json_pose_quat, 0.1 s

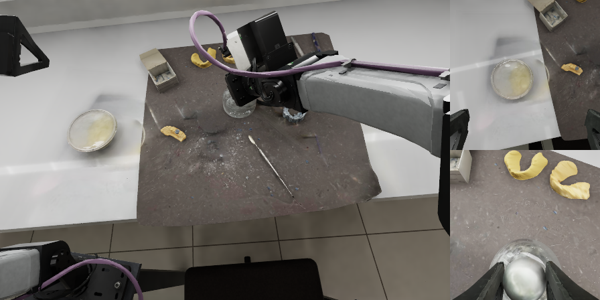R 442 58 92, 54 45 -71, 64 -77 0, 31. L 274 354 308, 46 0 -89, 0 -100 0, 90. Camera 53 -2 566, 41 12 -90, 15 -99 -7
{"right": {"position": [0.442, 0.058, 0.092], "rotation": [0.129, -0.870, -0.315, -0.357], "gripper": 0.031}, "left": {"position": [0.274, 0.354, 0.308], "rotation": [0.002, 0.971, 0.001, 0.238], "gripper": 0.090}}

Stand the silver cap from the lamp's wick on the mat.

{"right": {"position": [0.440, 0.057, 0.124], "rotation": [0.130, -0.869, -0.314, -0.359], "gripper": 0.026}}
